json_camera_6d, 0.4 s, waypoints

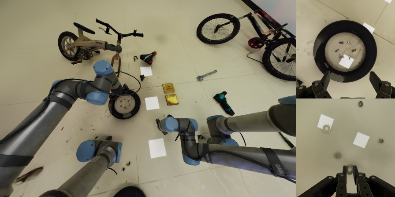R 101 247 717, -3 37 93, 52 80 -31, 18. L -208 -18 652, -3 37 93, 80 -55 24, 88. Camera 807, 3 -37 -93
{"right": {"position": [0.101, 0.247, 0.717], "rotation": [0.855, -0.473, 0.214, 0.519, 0.799, -0.305], "gripper": 0.018}, "left": {"position": [-0.208, -0.018, 0.652], "rotation": [-0.604, -0.747, 0.279, 0.796, -0.553, 0.244], "gripper": 0.088}}

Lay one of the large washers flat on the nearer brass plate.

{"right": {"position": [0.178, 0.118, 0.766], "rotation": [0.781, -0.573, 0.249, 0.625, 0.731, -0.276], "gripper": 0.000}, "left": {"position": [-0.208, -0.018, 0.652], "rotation": [-0.604, -0.747, 0.279, 0.797, -0.553, 0.244], "gripper": 0.088}}
